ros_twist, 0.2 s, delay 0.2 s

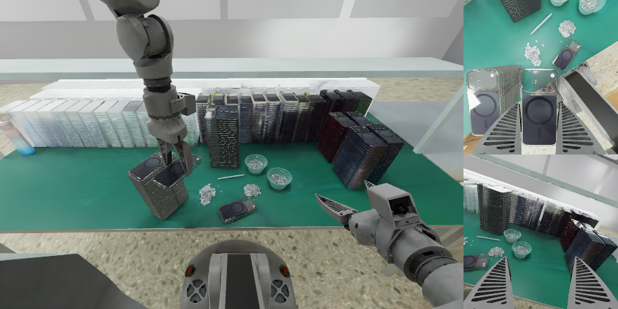R 107 -271 292, 92 -3 -40, 10 -95 30, 119. L 194 190 304, -1 0 -100, -52 -85 0, 72. Base. Camera -225 26 688, 78 0 -63, 0 -100 0

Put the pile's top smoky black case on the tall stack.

right_twist: {linear: {x: 0.000, y: 0.000, z: 0.000}, angular: {x: 0.00, y: 0.00, z: 0.00}}
right_gripper: {position: 0.119}
left_twist: {linear: {x: -0.003, y: 0.004, z: 0.007}, angular: {x: 0.00, y: 0.00, z: 0.00}}
left_gripper: {position: 0.067}
cmd_vel: {linear: {x: 0.000, y: 0.000}, angular: {z: 0.00}}
